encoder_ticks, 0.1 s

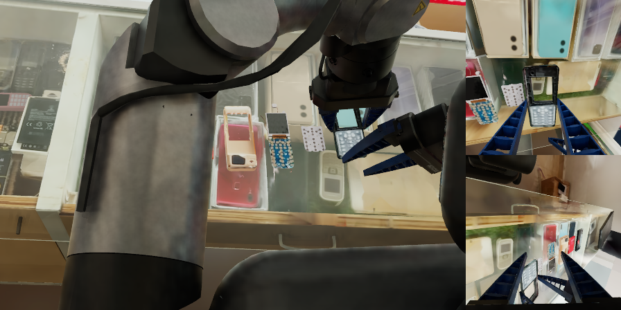R joints -77 -87 83 -118 52 -40 -64, 319 -98 74, 0 67 -74, -1 74 67, 60. L joints -109 20 -93 -60 -62 -65 -147, 404 -105 44, -1 -20 -98, -3 -98 20, 47. Camera -14 188 690, 49 -14 -86, -7 -99 12
1170,1055,2992,704,2635,1594,1319,60,804,2270,986,1367,1346,1312,380,47

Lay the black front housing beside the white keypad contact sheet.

1170,1055,2993,704,2635,1594,1318,60,819,2264,1009,1371,1319,1306,366,36
